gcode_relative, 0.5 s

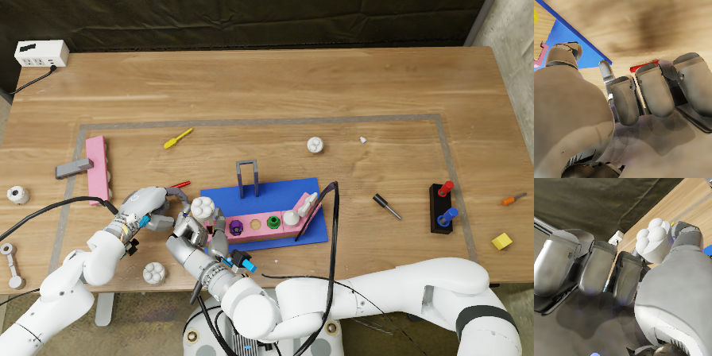R 433 115 192, 98 -17 -6, -17 -98 -3, 46, tips -68 -137 229, -65 -196 230, -31 -146 129, -10 -149 126, 9 -156 117. L 486 177 41, 0 -54 -84, 99 14 -9, 28, tips -51 146 218, -50 184 219, -20 149 122, 1 151 118, 20 157 110. Camera 107 0 1036, 42 -2 -91, -6 -100 0

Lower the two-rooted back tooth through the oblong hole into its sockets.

T1 G91 G1 X-2.1 Y-7.3 Z-21.4 A-1.3 B-2.0 C-0.2 S0.0
T2 G91 G1 X0.0 Y0.0 Z0.0 A0.0 B0.0 C0.0 S30.2
